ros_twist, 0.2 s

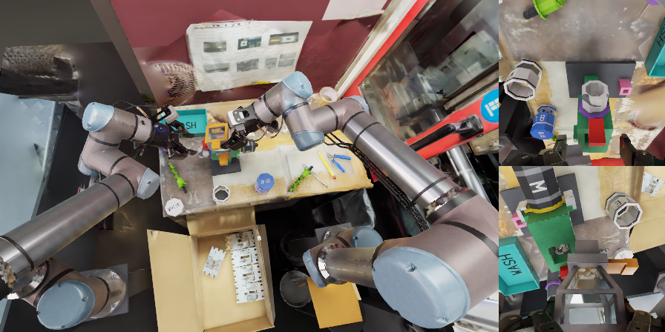R 414 -37 269, -2 65 -76, -97 17 17, 68. L 431 72 215, 0 -70 -71, 100 0 0, 60. Camera 63 10 982, 32 -15 -94, -17 -98 10

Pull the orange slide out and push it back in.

right_twist: {linear: {x: -0.096, y: 0.022, z: 0.009}, angular: {x: -0.97, y: 0.15, z: -1.09}}
right_gripper: {position: 0.028}
left_twist: {linear: {x: -0.214, y: 0.055, z: -0.157}, angular: {x: -0.15, y: 0.00, z: -0.25}}
left_gripper: {position: 0.060}
